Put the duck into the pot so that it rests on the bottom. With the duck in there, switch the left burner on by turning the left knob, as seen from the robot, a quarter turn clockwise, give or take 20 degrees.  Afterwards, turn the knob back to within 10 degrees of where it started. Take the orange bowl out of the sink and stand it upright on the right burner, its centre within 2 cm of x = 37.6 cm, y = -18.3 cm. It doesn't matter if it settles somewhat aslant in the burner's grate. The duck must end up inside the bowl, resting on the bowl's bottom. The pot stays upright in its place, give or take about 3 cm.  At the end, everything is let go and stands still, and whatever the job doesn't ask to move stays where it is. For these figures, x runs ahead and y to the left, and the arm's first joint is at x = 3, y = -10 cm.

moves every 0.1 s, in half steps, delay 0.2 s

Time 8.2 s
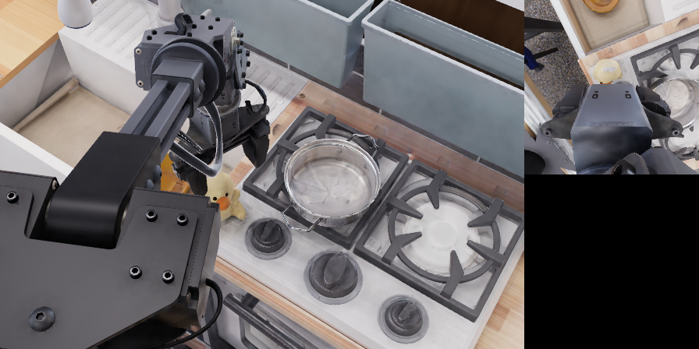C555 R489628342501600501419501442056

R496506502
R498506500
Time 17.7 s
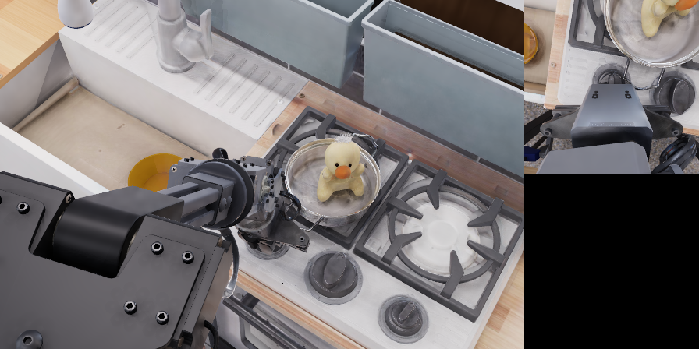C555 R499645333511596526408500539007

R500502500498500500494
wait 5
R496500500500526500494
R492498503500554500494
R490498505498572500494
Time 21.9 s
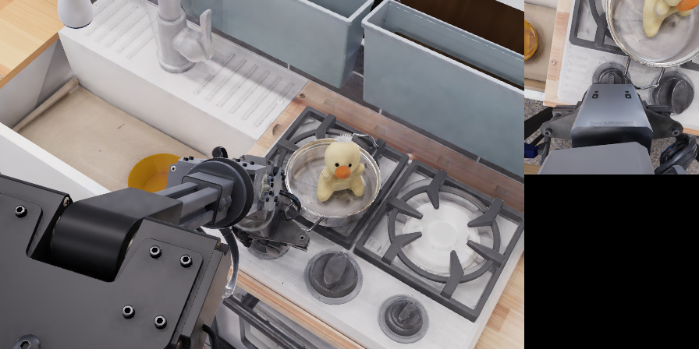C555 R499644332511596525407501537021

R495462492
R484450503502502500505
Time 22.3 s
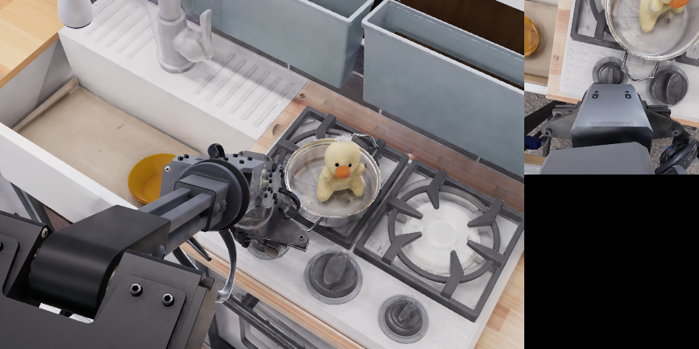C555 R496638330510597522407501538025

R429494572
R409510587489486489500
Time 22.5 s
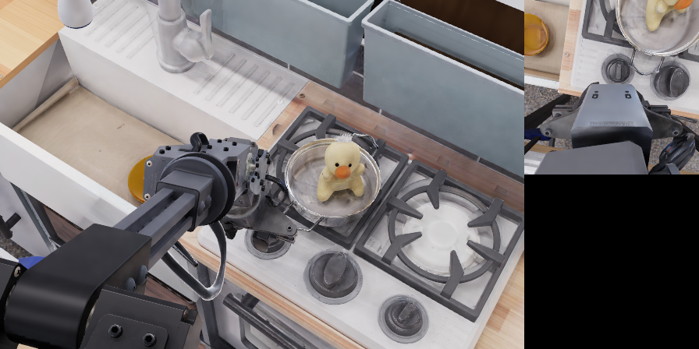C555 R493635334511597524409500541027

R403520590477482482500
R397530592474478478500
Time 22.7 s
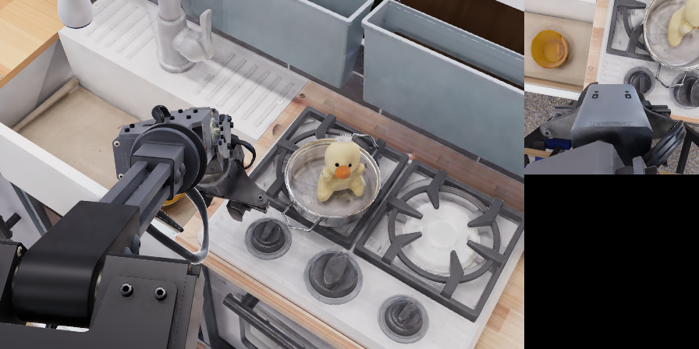C555 R486635342513597522408503539028

R397538590472476476500
R408564579470478476500
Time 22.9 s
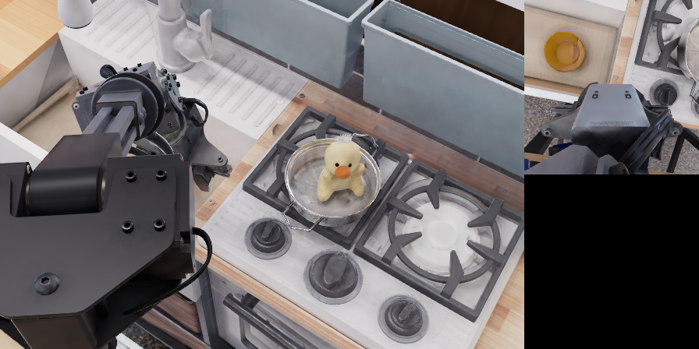C555 R474638353520597512406516530028

R419586572472480474500
R442608549474484476500
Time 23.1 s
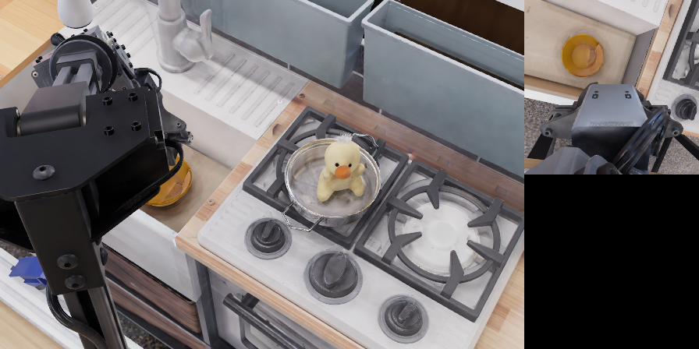C555 R465643361527596505406526521028

R458616533481488481500
R479594516487496489500
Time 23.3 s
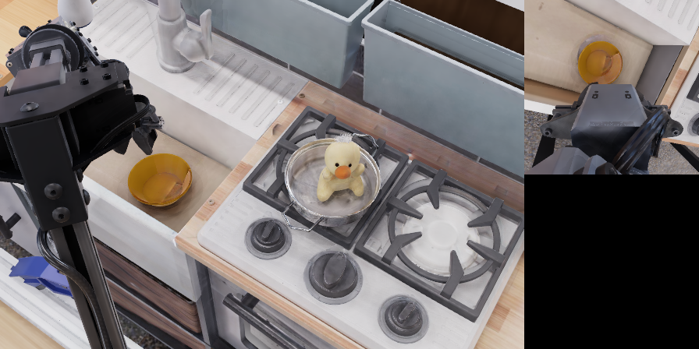C555 R461651365532595501406532514028

R491568509494500494500
R496534504
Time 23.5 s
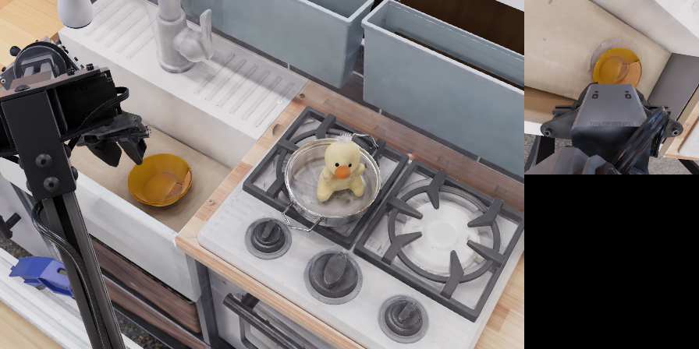C555 R458661367536593496407536510028

R498512506
R498502506
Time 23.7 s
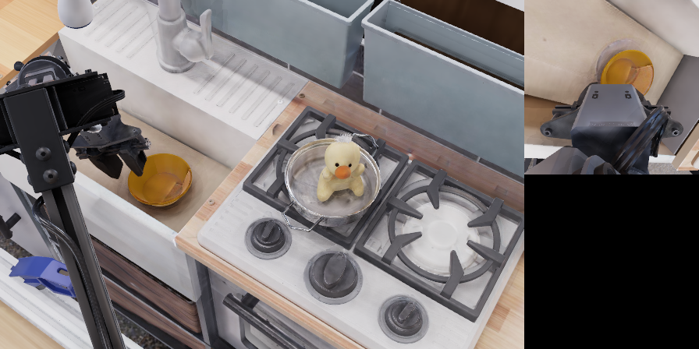C555 R458664367537593494408537509028

R498500506
R498502506
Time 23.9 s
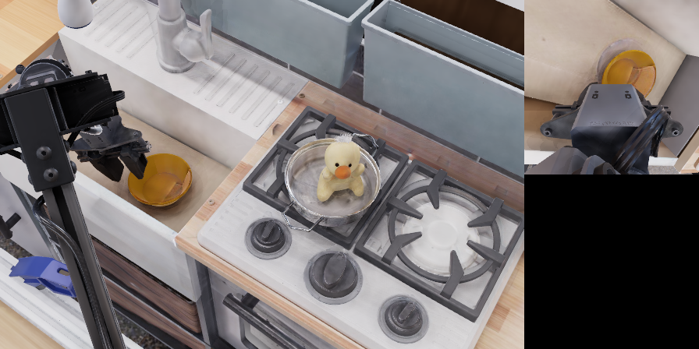C555 R458664367537593494408537510028

R498500506
hold
hold
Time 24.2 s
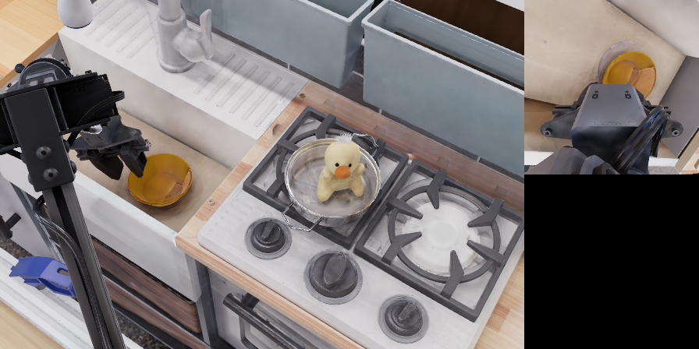C555 R458664368537593495408537510028

hold
hold
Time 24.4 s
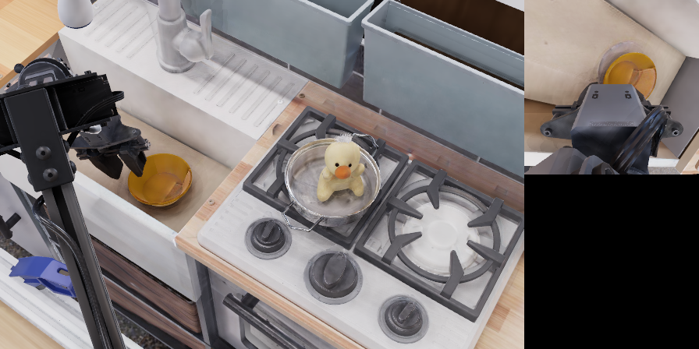C555 R458665368537593495408537510028

R502516500
R504530500
R504536500
R500534502
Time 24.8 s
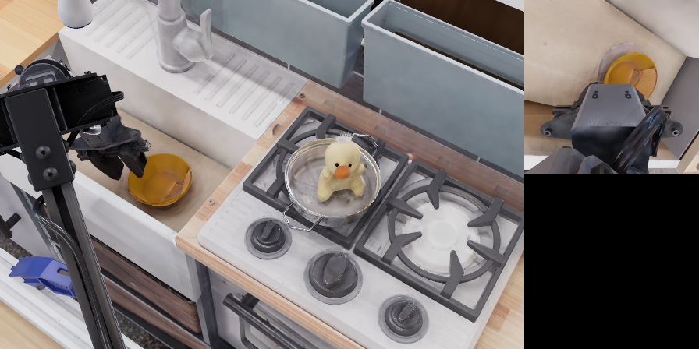C555 R458668367538592494408538510028

R500520504
R502508504
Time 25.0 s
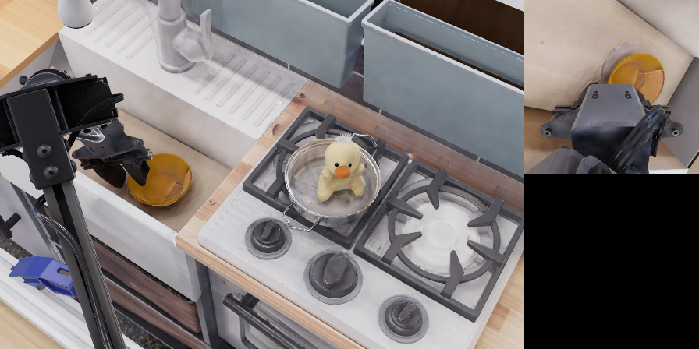C555 R458671367538592494408538510028

R502500504502500500472
R500500504502500500472
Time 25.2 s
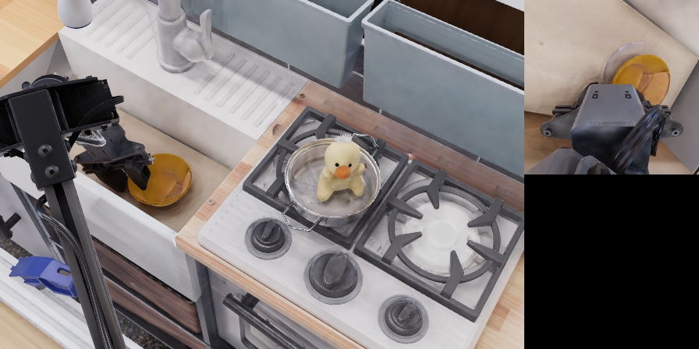C555 R458671367538592494408538510028

R500500504502500502485
R500502502502500502494
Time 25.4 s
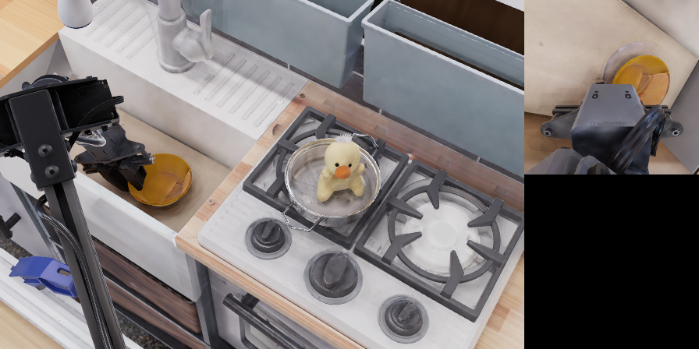C555 R458671368539592495408539510007

R498502500500500502495
R500500502500500502495
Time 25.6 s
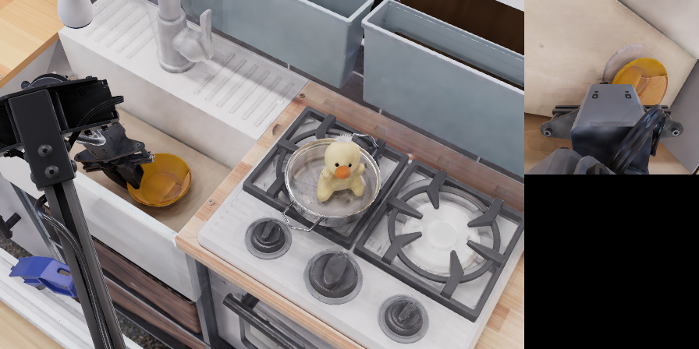C555 R458671368539592495408539510006

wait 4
R500482498
R504464494
R509428487
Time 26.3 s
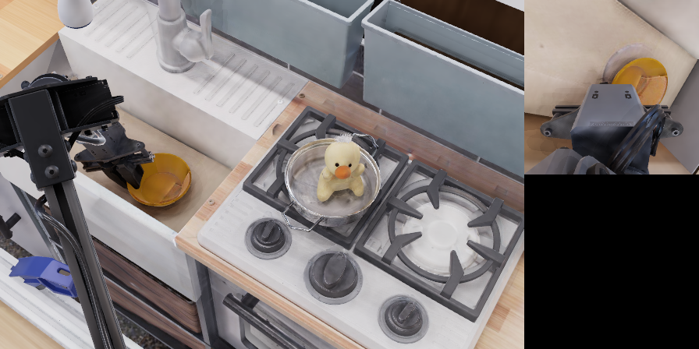C555 R458671368538592496408538510006

R513396483
R514366479
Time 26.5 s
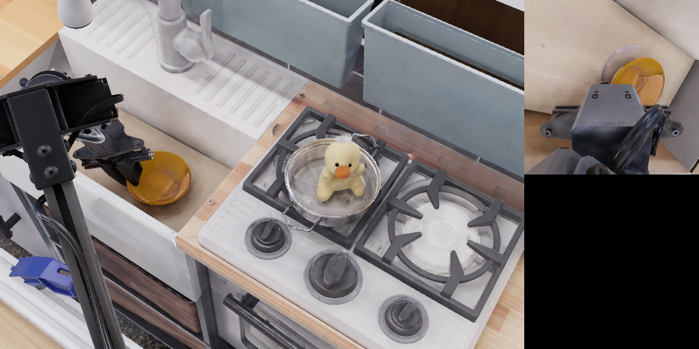C555 R459667367538593497408538510006

R518352475
R533356463
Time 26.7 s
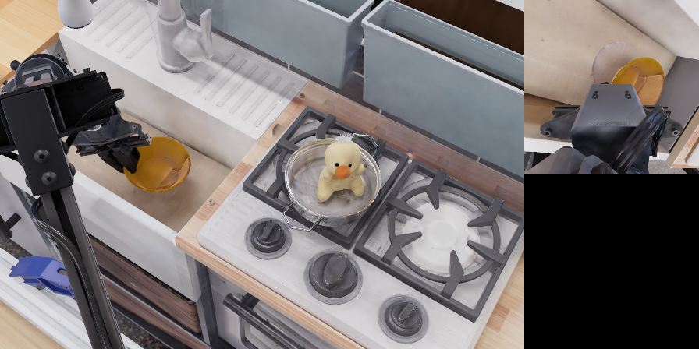C555 R460655366538592498408538509006

R551362454
R581394433
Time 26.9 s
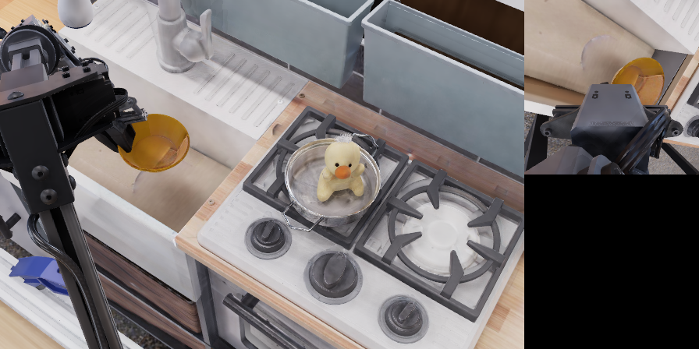C555 R463638362538592499408538508006

R602422420
R618456415498500498496
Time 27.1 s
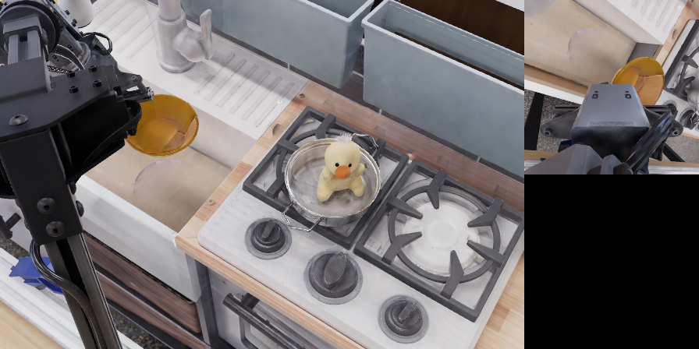C555 R468630358538592499408538508005

R624474414502496498496
R626484412502486494496
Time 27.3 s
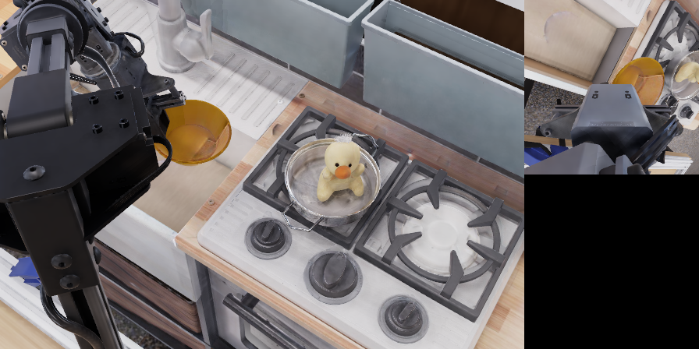C555 R481626347537593498407537506005

R628486412501478488496
R630488418501472488496
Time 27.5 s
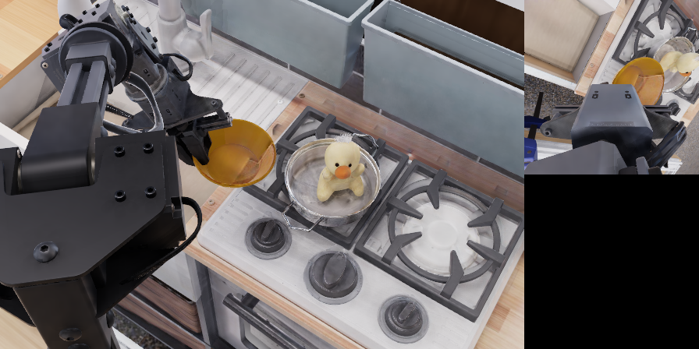C555 R493625340539592502408539498005

R634492423501470488496
R642504447501474486496
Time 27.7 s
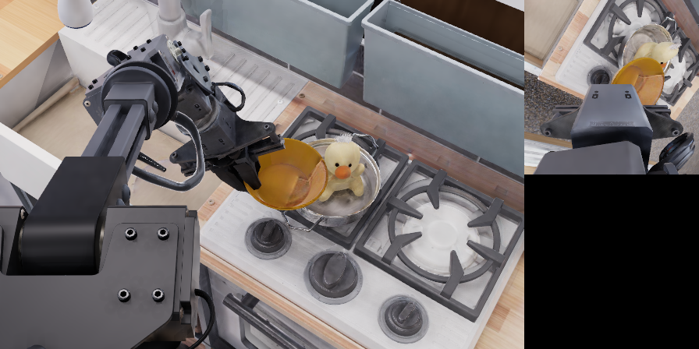C555 R502625335541591506410541488005

R646514467501478488496
R633532488499484490496
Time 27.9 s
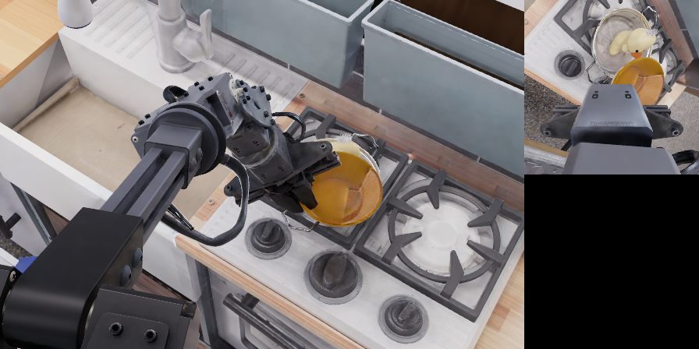C555 R516625331544589515414546477005

R618548501496494494496
R575550508494498498496
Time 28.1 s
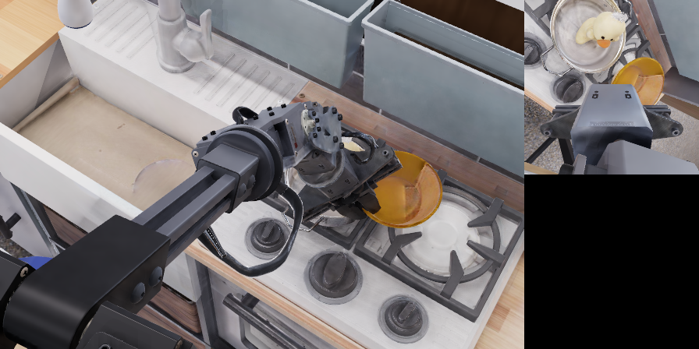C555 R531629331546586521419550470005

R541544505494504500496
R516526501
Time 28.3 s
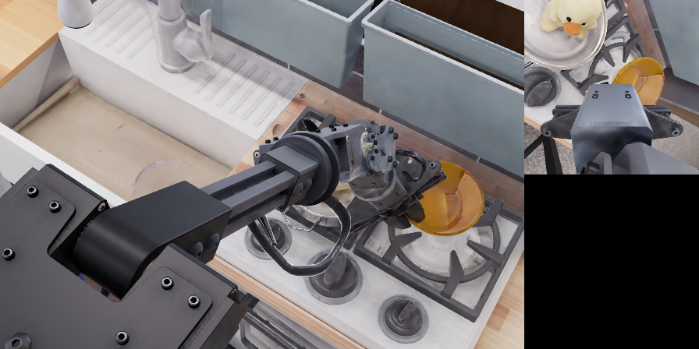C555 R538634332546586520420551468005

R508510497
R506498496
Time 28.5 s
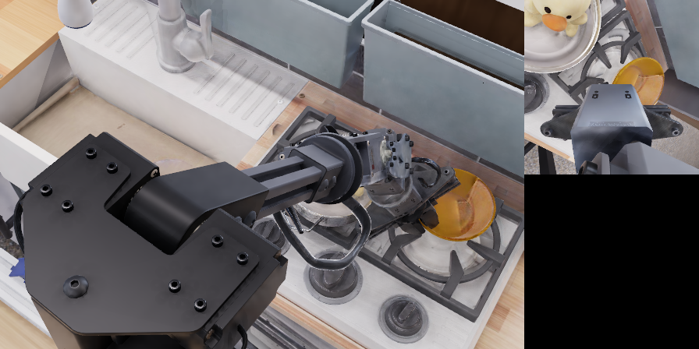C555 R538636333546587519420550467005

R506498496
R504498498
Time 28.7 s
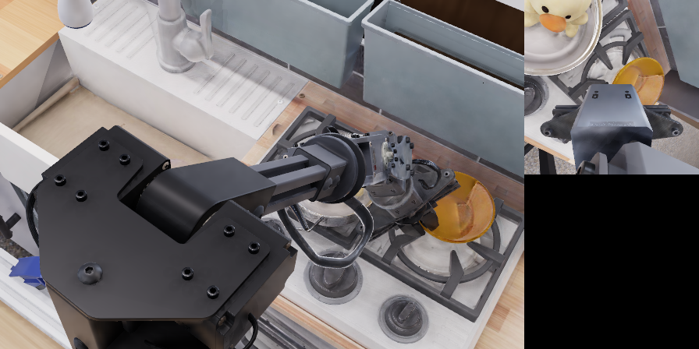C555 R539636332546587519420550467005

R504498498
R504498498
R502498496
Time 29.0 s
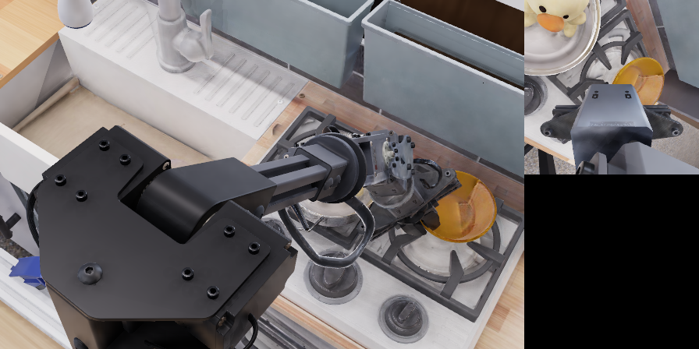C555 R539636333546586520420550468005

hold
hold
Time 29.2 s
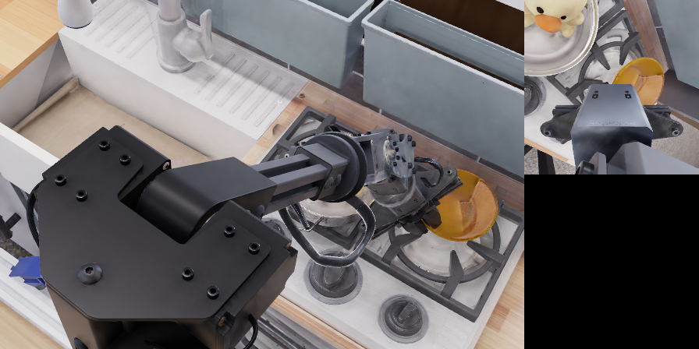C555 R539636333547586519420550468005

hold
R498512494
R493524489
R491528491
R491528493
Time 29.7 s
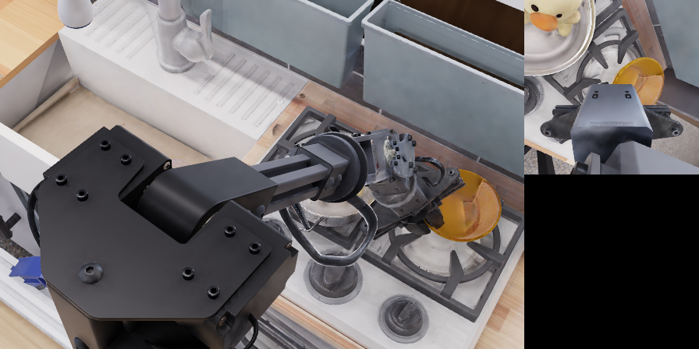C555 R540637332548585519420552469005

R496518498
R496510498
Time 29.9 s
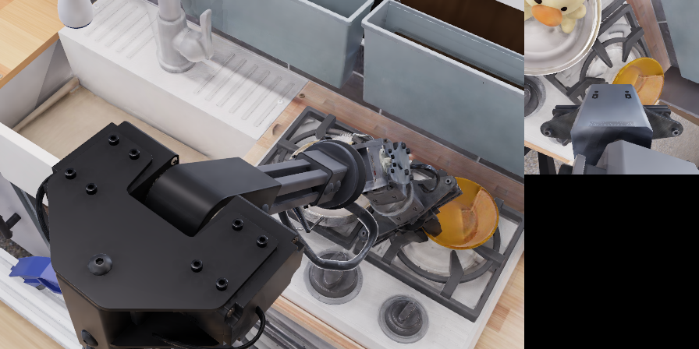C555 R539639332548586519420552469005

R496506498
R496504498
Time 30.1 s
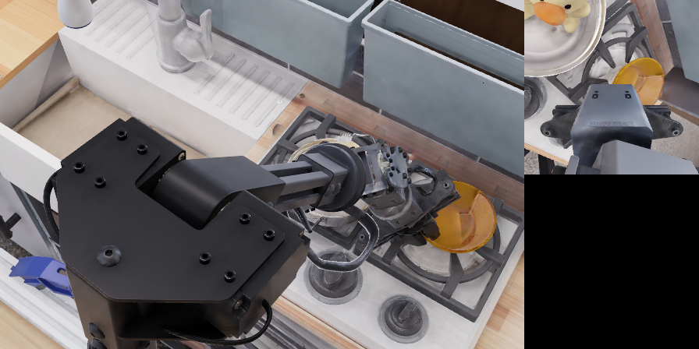C555 R539639332548586518420551469005

R496504498
R496504498
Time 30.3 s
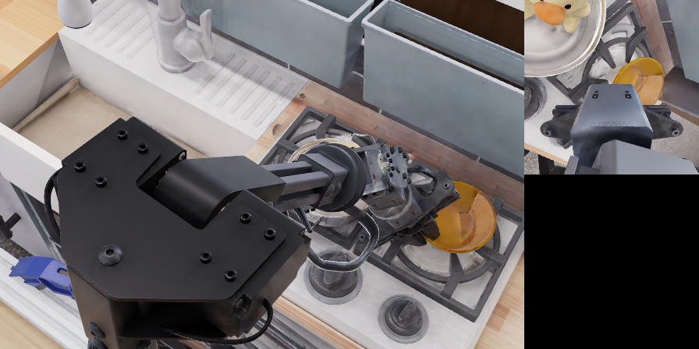C555 R539639332548586518420551469005

hold
R500500500500500502516
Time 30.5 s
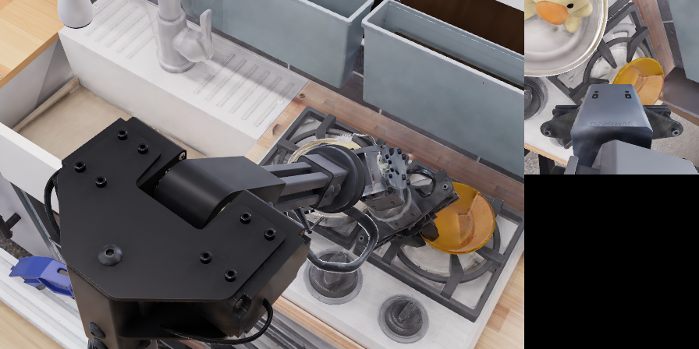C555 R539640331548586519420551468005

R498498500500500502516
R500498500500498500512
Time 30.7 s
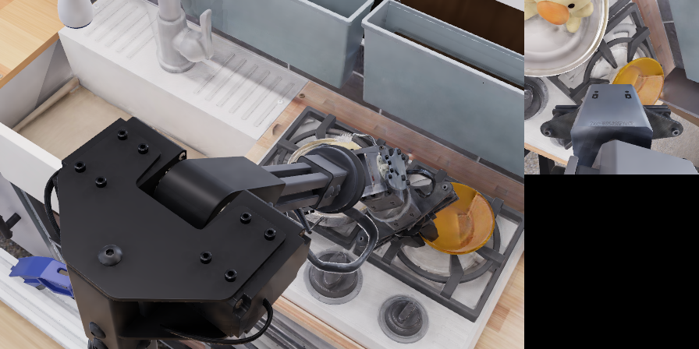C555 R539640331548586519420551468008

hold
hold
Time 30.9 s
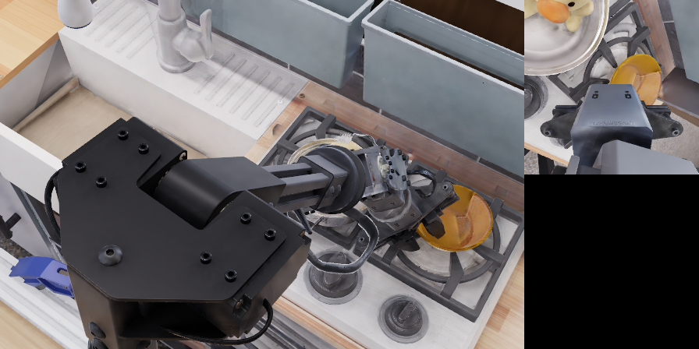C555 R539640331548586519420551468020

hold
hold
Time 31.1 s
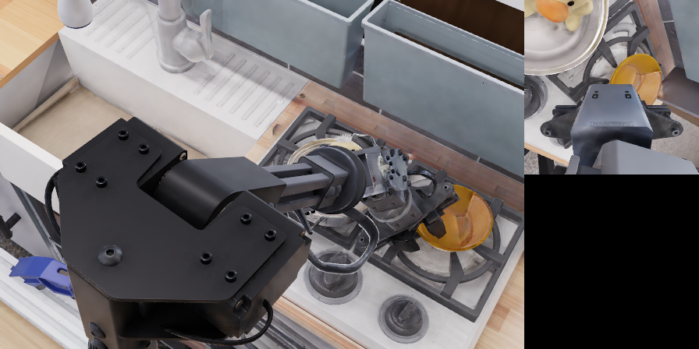C555 R539640331548586519420551468020

R496480500
R492464499
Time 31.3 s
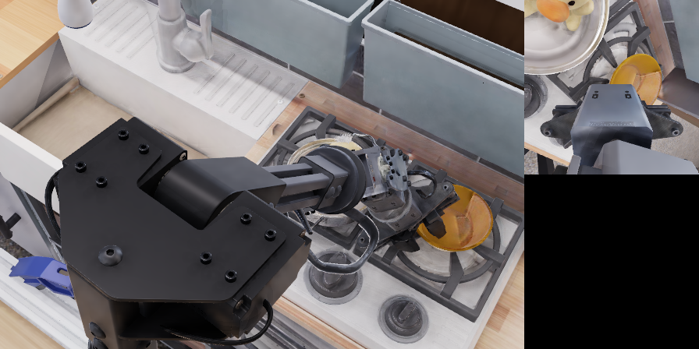C555 R539640331548586519420551468020

R480434502497506512510
R470412506492510525510
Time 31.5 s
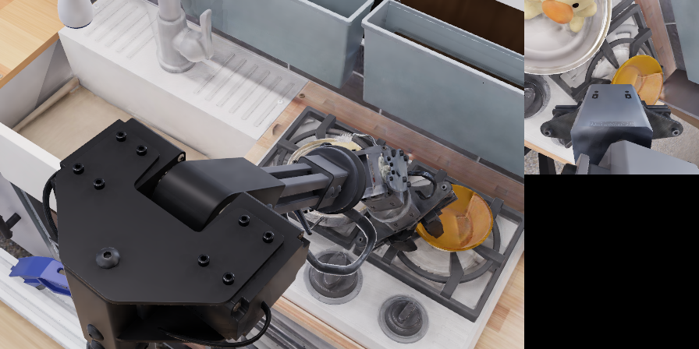C555 R538638331546587519420550467020

R457412539491514541531
R443424565488516553527
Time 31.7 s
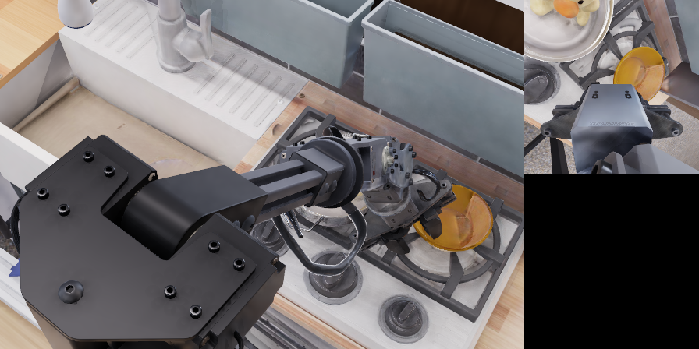C555 R535631329538592512413539469029

R434460583488512551515
R434496585485508545500
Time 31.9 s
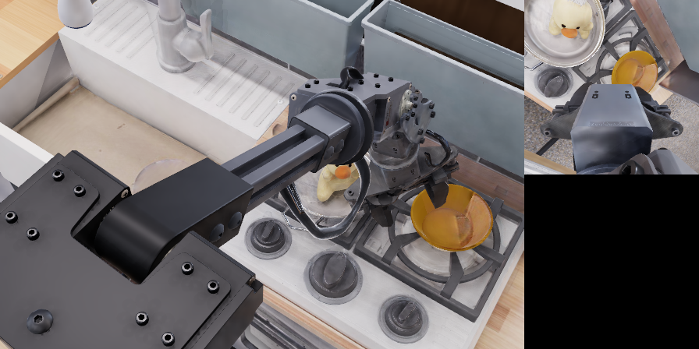C555 R530621335521598507405522476054

R447520564488504527500
R465528541495500508500
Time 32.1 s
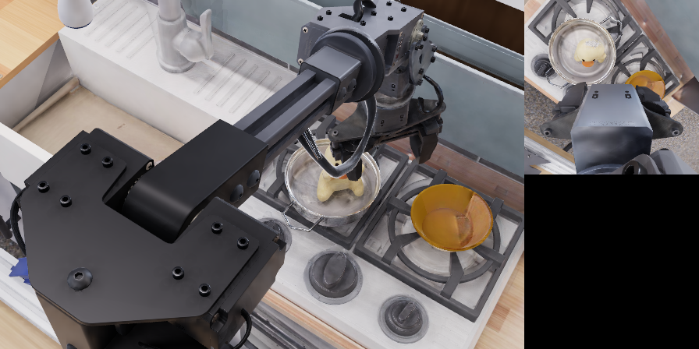C555 R523621344503600502403504478055

R479518520
R491504511
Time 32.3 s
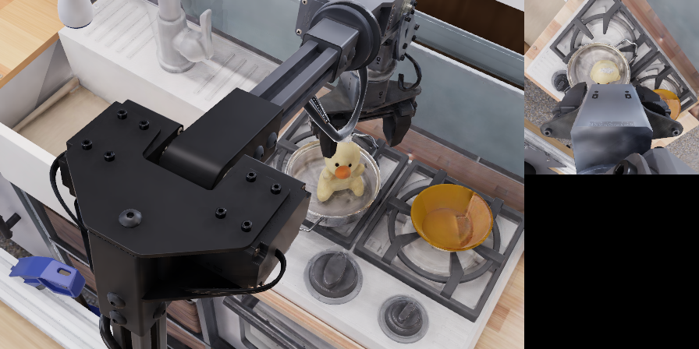C555 R520623347501600500403501477055

R496500506
R494500506
